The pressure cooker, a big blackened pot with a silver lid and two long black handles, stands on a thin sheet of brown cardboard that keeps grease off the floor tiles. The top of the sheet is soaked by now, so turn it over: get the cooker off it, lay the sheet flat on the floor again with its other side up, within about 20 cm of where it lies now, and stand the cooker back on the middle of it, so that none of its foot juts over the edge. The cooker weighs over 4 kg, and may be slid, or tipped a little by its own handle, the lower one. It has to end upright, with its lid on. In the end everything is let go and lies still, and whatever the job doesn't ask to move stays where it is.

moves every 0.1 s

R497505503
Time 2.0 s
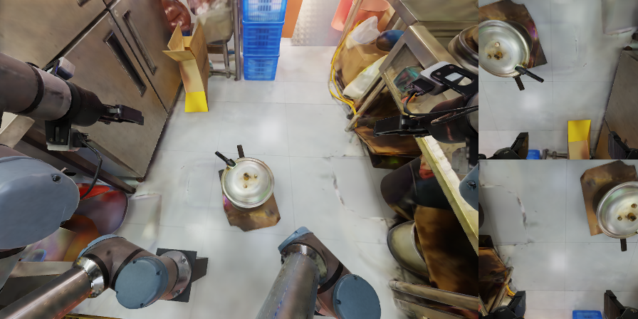C561 R590589314507587549400502510088 L420590329503587549400499507088

R493510507499499500500
R486521514498499500500
R479531521497498500500
R469546531495497500500
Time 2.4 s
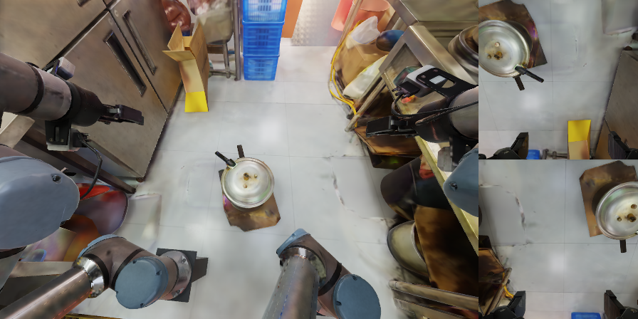C561 R588593317506588547400502509088 L420590329503587549400499507088

R461557538494497500500
R453568545493496500500
R448575550492496500500
R445580553492495500500
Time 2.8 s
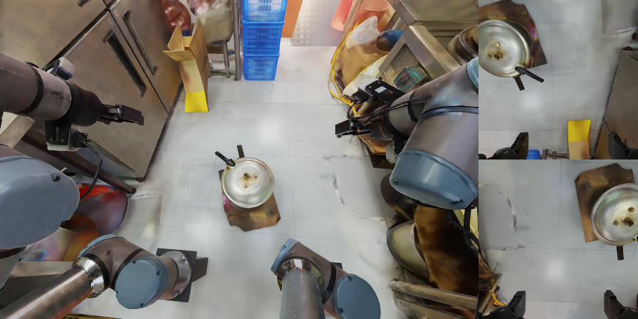C561 R578608327505590543400503506088 L420590329503587549400499507088

R443582554492495500500
R442583554492495500500
R441584554492495500500
R441584554492495500500
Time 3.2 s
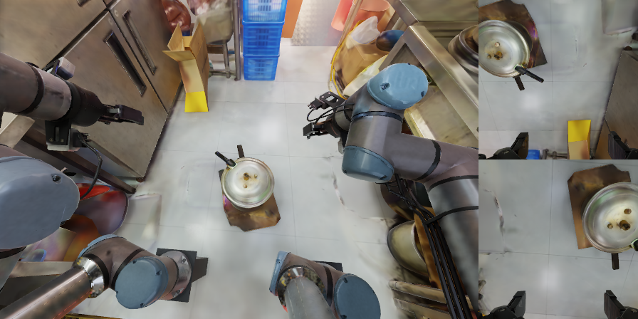C561 R564628340503593537400503501088 L420590329503587549400499507088

R441585554491495499500
R441585555491495499500
R441584555491495499500
R442583556492495500500
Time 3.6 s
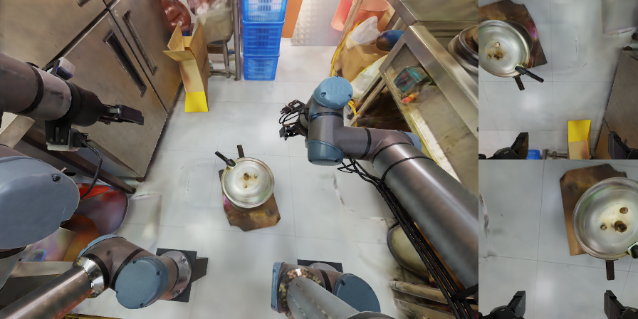C561 R551648353502596529400503497088 L420590329503587549400499507088

R442583555492495500500
R442584555492495500500
R442584555492495500500
R442584556492495500500
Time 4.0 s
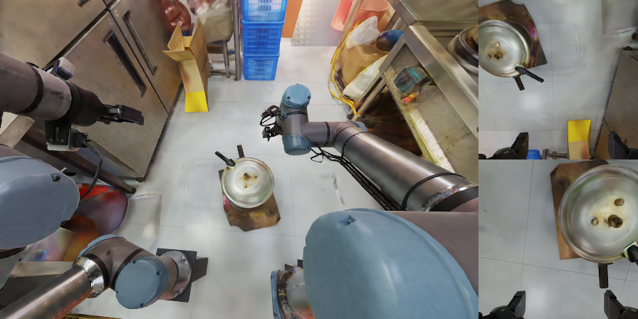C561 R537668366501597523400503493088 L420590329503587549400499507088

R442584556492495500500
R442584556492495500500
R442584555492495500500
R442585555492495500500
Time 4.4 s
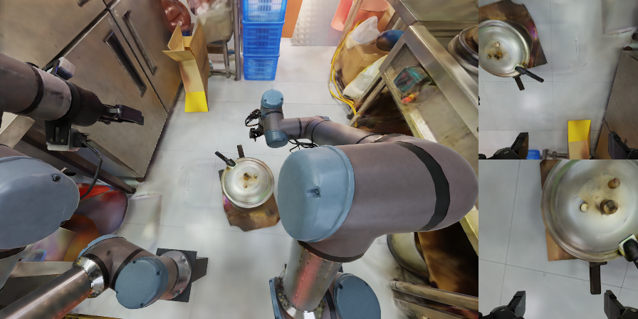C561 R523688380500599516401502488088 L420590329503587549400499507088

R442585555491495500500
R443585555491495499500
R443585555491495500500
R444583553492495500500
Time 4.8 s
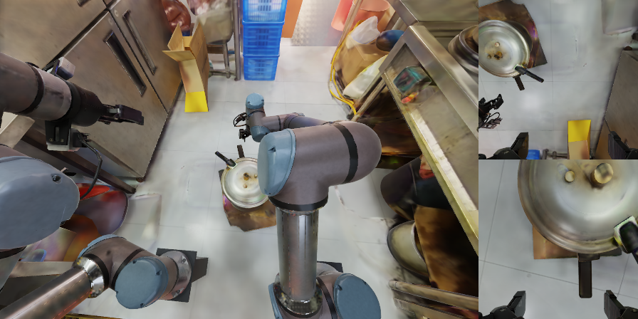C561 R510708393500600509401502484088 L420590329503587549400499507088

R445581552492496500500
R450573546493496500500
R455565541493497500500
R464551531495497500500
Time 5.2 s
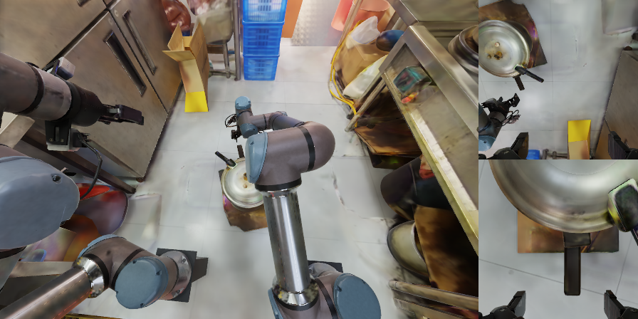C561 R498726405500600503402501481088 L420590329503587549400499507088

R472540524496498500500
R481527515497498500500
R488517509
R493509505
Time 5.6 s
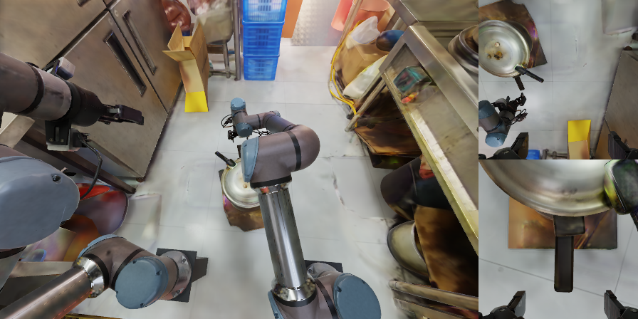C561 R493733410500600500402500479088 L420590329503587549400499507088

R496505502
R498503501
R499502500
hold
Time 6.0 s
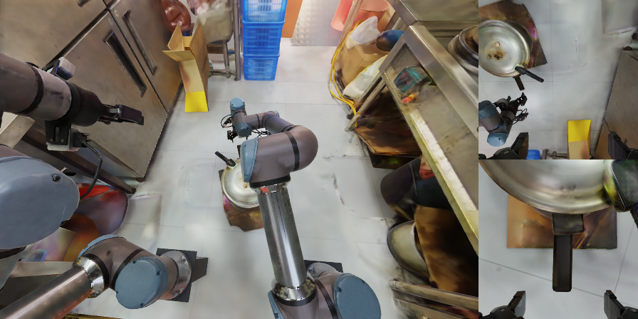C561 R492734410500600500402500479088 L420590329503587549400499507088

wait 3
R501504498
R501509496
R502522493
R503534490500501500500
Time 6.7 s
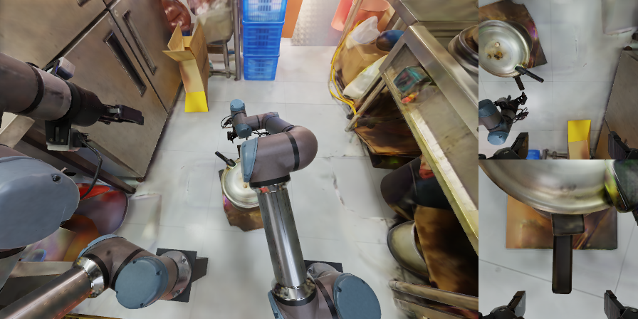C561 R492736409500600500402500479088 L420590329503587549400499507088

R504546486
R504554484500502500500
R504558484
R504560485
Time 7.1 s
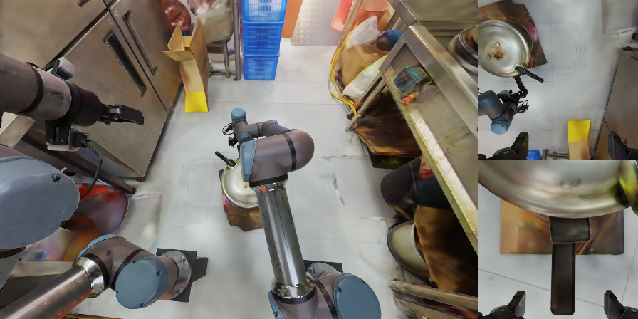C561 R493748406500600500402500480088 L420590329503587549400499507088

R504558488
R503555492
R502547495500501500489
R502540498500501500489
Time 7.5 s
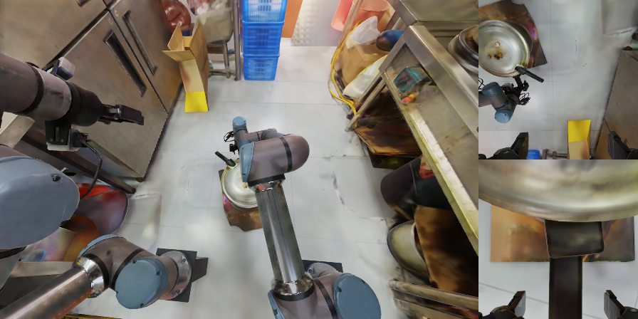C561 R493761403500600500402500480088 L420590329503587549400499507088

R501529500500501500485
R501522500500501500485
R501514501500501500460
R501508501500501500460
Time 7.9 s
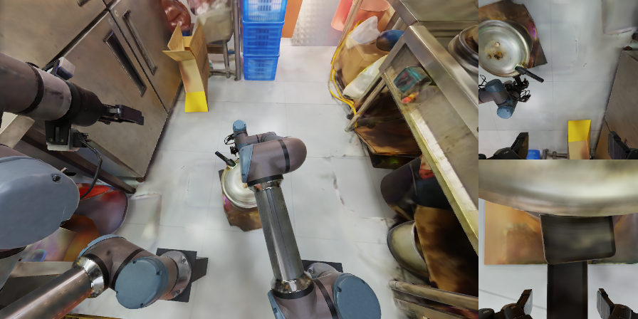C561 R493767403500600500402500481074 L420590329503587549400499507088

R501504501500500500460
R501502501500500500460
R501501501500500500460
R502501500500500499460
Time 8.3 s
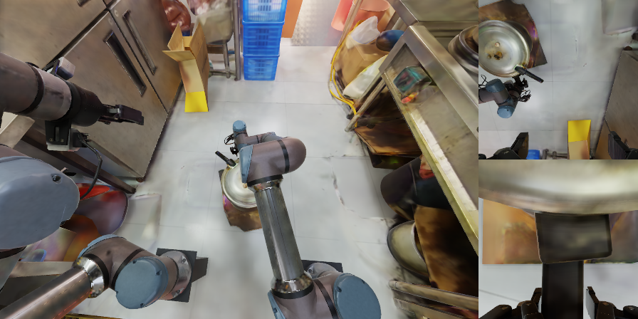C561 R493767403499600500402499481052 L420590329503587549400499507088

R502501500500500499460
R502501500500500499460
R502501500
R502501500
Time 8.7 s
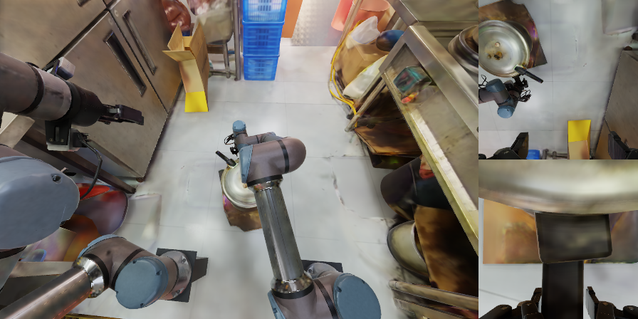C561 R493767403500600500402500481052 L420590329503587549400499507088

R502501500
R502501500
R502501500
R502501500
R502501500
R502501500
R502501500
R502501500
R502501500
R502501500
R502501500
R502501500
R502501500
R502501500
R502501500
R502498499501500500490
R502495498
R510488497504503500490
R518482496505505501490
R537479498506511501490
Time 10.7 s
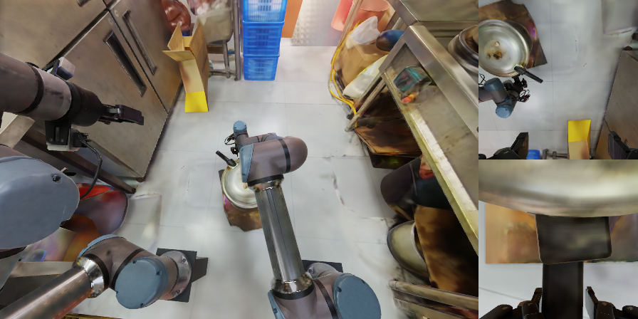C561 R495766403500600503402500482051 L420590329503587549400499507088

R553479501506517501490
R577483502505524500490
R597487503504531500490
R613490498503536499490
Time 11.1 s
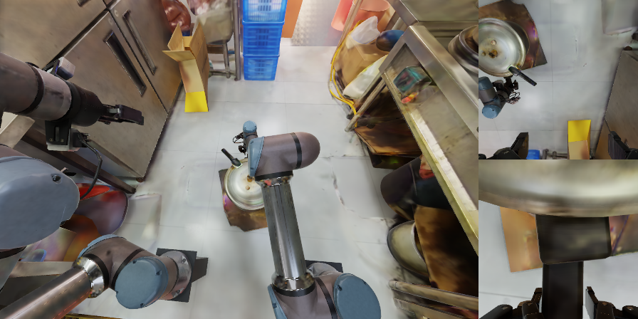C561 R511763402500600506400500500051 L420590329503587549400499507088

R624492493502540499490
R630493484501542499490
R632493477501543500490
R632492468502543500490 L501504500500503501500
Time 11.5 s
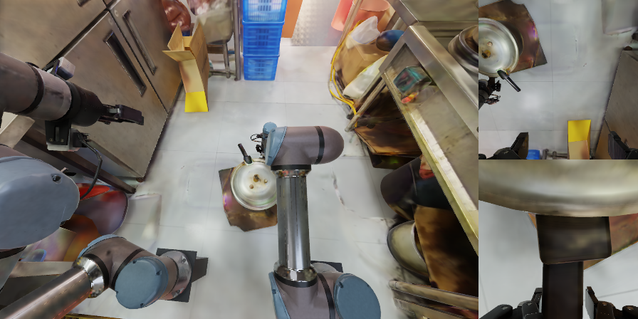C561 R540763398502600505406501533051 L420590329503587549400499507088

R630492460502543499490 L502508500500506503500
R626492448502543499490 L504517500499512506500
R622492439502544499490 L505526500498517509500
R615492427502544499490 L508537500498526513500
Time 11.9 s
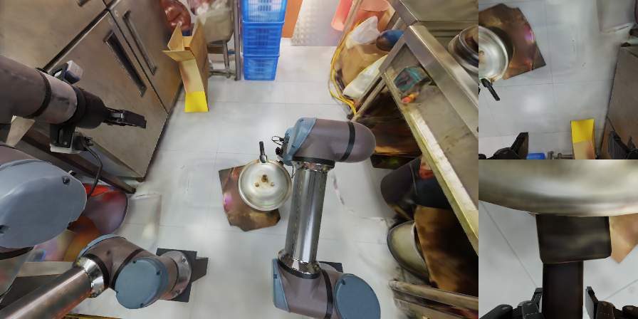C561 R570762386504600504423501564051 L420594329503587549401495515088

R608493419502544499490 L510547500497532516500
R597493412501543499490 L511555500497538519500
R588493408501541499490 L512561500496542520500
R574494415501536499490 L513564501496544521500
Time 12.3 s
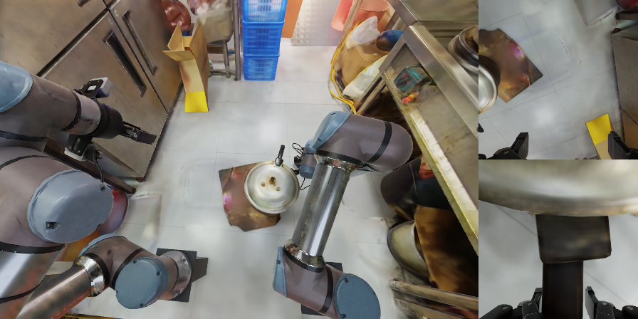C561 R594762365506600502450501587051 L423606329504589545412482544088

R563494423501532499490 L514567501496545522500
R551494442501524499490 L514567501496546522500
R542495458501518499490 L514568500496547522500
R534495476501512499490 L513568500496547522500
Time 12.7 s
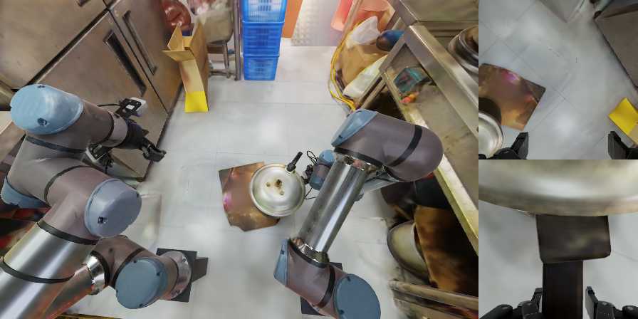C561 R606762349506600501470501595051 L426622330504591541439470573088

R530495489501507499490 L513568500496548521500
R527495498501504499490 L513568500496548520500
R526495504501502498490 L513568500496548519500
R525495507 L514568500496549518500
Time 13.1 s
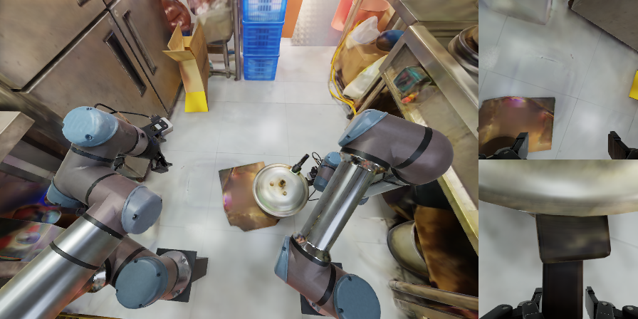C561 R611762346506600501474501597051 L429638330503593536478466591088

R525496508 L514568500496549517500
R525496508 L514567499496549517500
R525497508 L513567499496549517500
R524497507 L513567499496549517500
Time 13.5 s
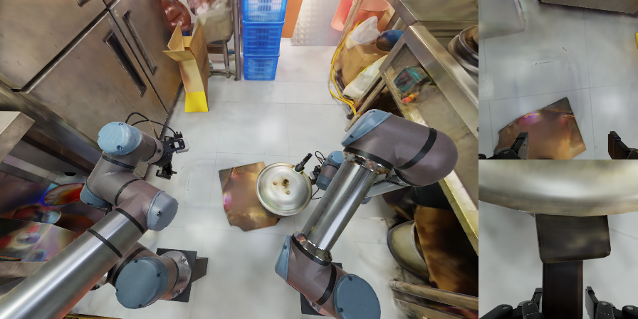C561 R616761348507600501474501597050 L433654330504595531521469593088

R524498507 L513568499496549516500
R524497507 L513568499495549516500
R524497507 L513568500495550515500
R524497507 L513568499495550514500
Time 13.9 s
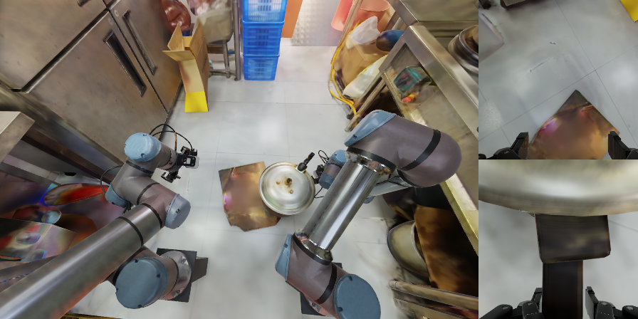C561 R621761349507600501475501597050 L436670330503596526560477577088

R524498507 L513567499496550513500
R524498507 L513567499496550512500
R524498507 L514567499495551511500
R524497507 L514567499495551511500
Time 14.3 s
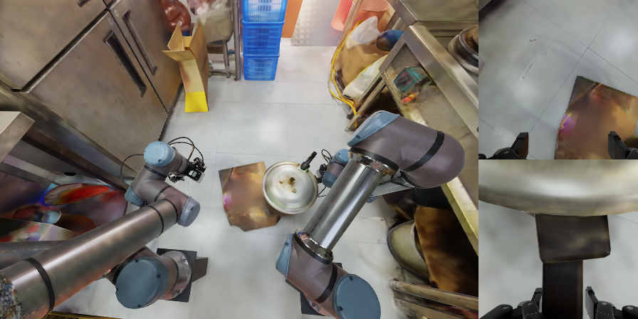C561 R625761350507600501475501597050 L439686330503598522588488546088

R524497507 L513568499495551510500
R524497507 L513568499495551510500
R524497507 L513568499495551510500
R524497507 L513568499495551509500
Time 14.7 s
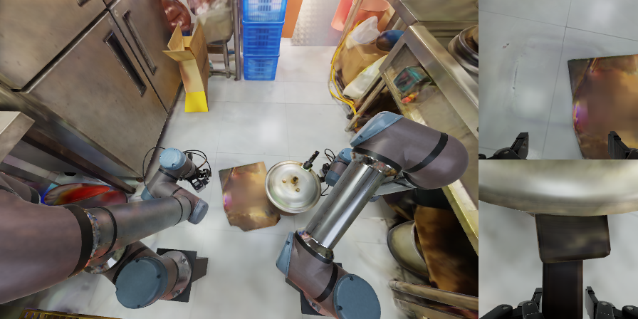C561 R630761351507600501475501597050 L442702330502599516600497505088

R524497507 L513568499495551508500
R524497507 L514567500495551507500
R524498507 L514567500495551506500
R524498507 L514567500495551505500
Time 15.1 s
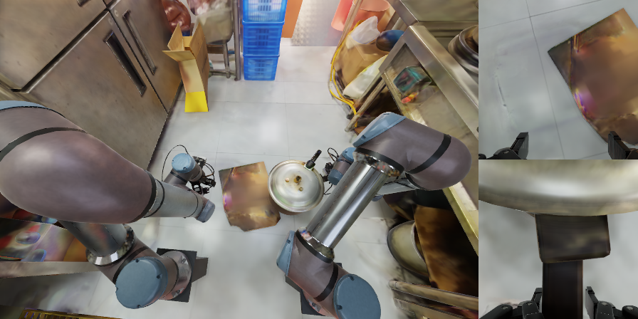C561 R634761353507600501474501597050 L445718330502599511593502464088

R525498507 L514567500495551505500
R525497507 L514567500495552504500
R525497507 L513568500495552504500
R525498508 L513566500495551503500
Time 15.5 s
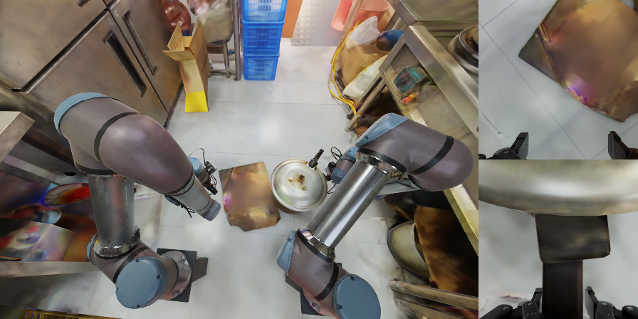C561 R639761354507600501475501597050 L449734331502600506569503428088

R525499508501501500490 L513565500495550503500
R522505506500501502490 L512559500496545503500
R500500500500500500490 L500500500500500500500
R500500500 L500500500500500500500
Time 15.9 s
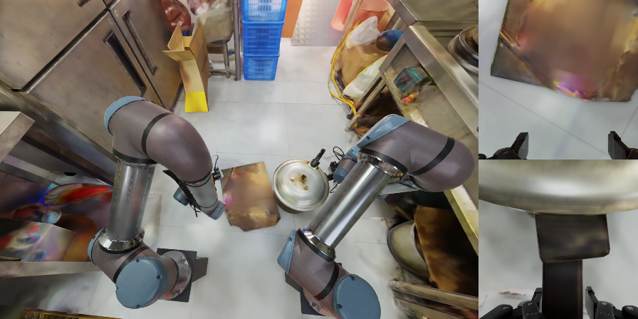C561 R642762355506600501475501597050 L451746331501600503543502410088

R498497500 L498490500501492499500
R498497500 L498493500500495500500
R498497500 L499497500
R499497501 L499498500
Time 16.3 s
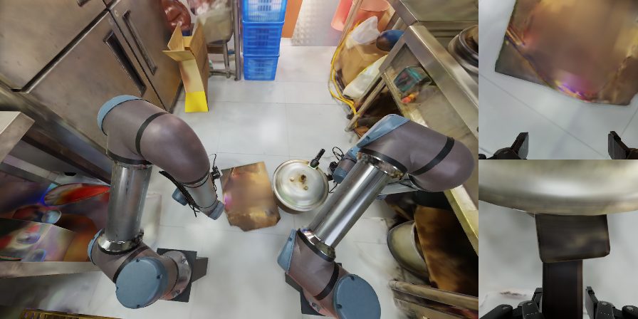C561 R641762354507600501475501597050 L451744331501600503548502412088

R500497501
R501498501
R501498501
R501498501
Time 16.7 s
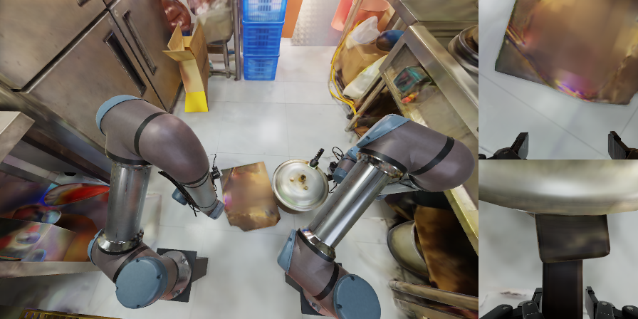C561 R641762354507600501475501597050 L450744331501600503548502412088

R501498501
R501498501
R501499501
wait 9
R500498499 L501505499500503500500
R500497498 L502509499500505500500
R501497498 L503516499499511500500
R503498499 L505522499499516501500
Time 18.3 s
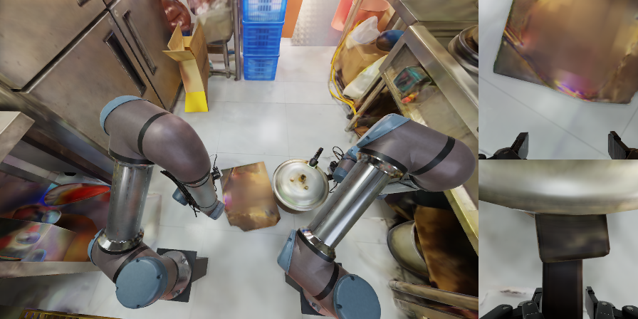C561 R641761355508600501475501597050 L451746331501600503544502410088

R504499499 L506526499498519501500
R504500499 L506529499498521501500
R505500500 L506527499498520501500
R506500500 L505524499498518501500
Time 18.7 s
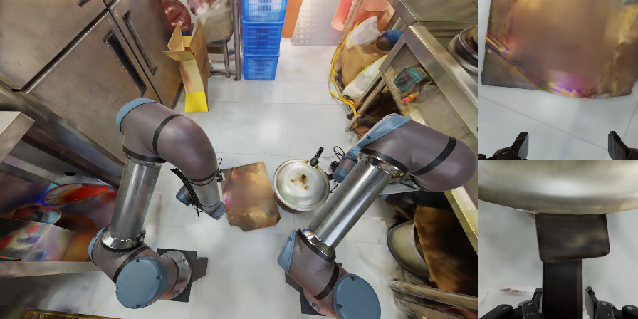C561 R643761355508600501475501597050 L452752331501600501529501404088

R507501501 L504517499499513501500
R508502501 L503511500499508500500
R509508501500500502490 L502506500500504500500
R510513501500500503490 L501503500
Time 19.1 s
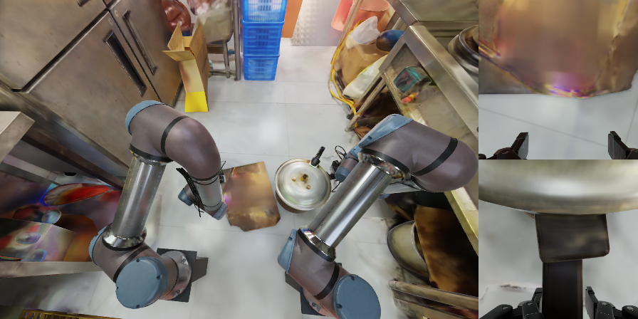C561 R645760356508600502475500597050 L453755330500600500521500402088

R509519500499500505490
R507522500499500506490
R505519499499500505490
R502516499499500504490
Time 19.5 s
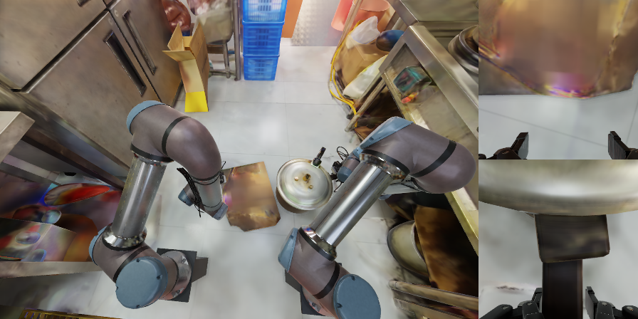C561 R647764356504600501475500597050 L453755330500600500521500402088

R500512498499500503490
R499509498
R498506498
R497505497
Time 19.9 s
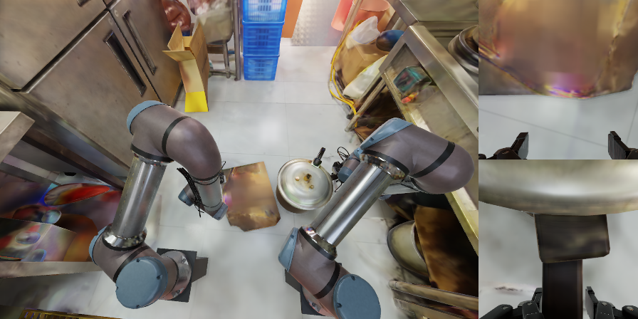C561 R648766356503600501475500597050 L453755330500600501521500402088

R496504497
R496504497
R496504497
R496503498
R497503498
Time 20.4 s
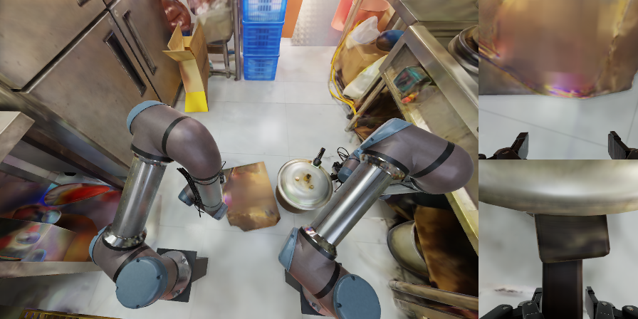C561 R647767356502600501475500597050 L453755330500600500521500402088

R498502498
R499501499
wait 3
L500507499
L500515497
L501533493500499500487
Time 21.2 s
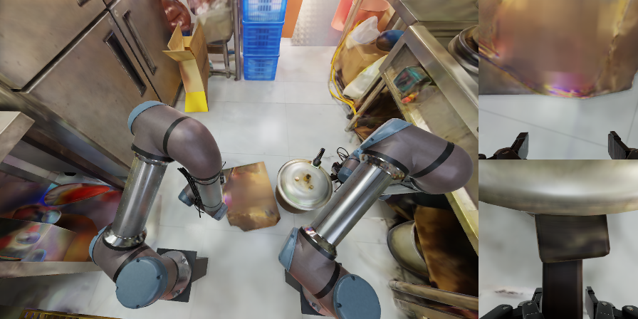C561 R647767356502600501475500597050 L453757330500600500521500402088

L501550489500499500487
L502566485500498500477
L502577482500498500477
L502584480500498500472
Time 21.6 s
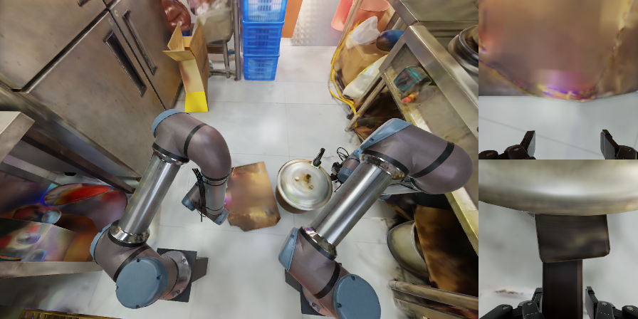C561 R647767356502600500475500597050 L453771327500600500522500403072

L502587479500498500480
L501583481500498500479
L501578483500498500484
L501567488500498500489
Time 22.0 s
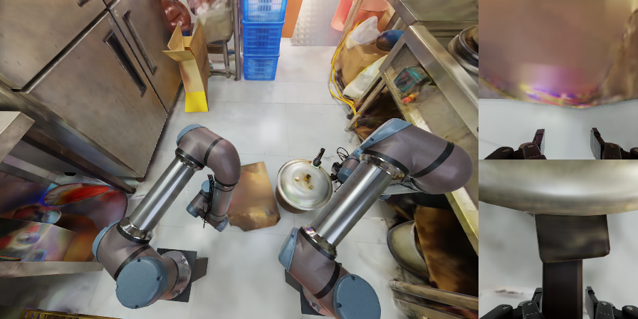C561 R647767356502600500475500597050 L454790323500600500524500403053

L502558492500499500494
L502546495
L502537497
L503527499
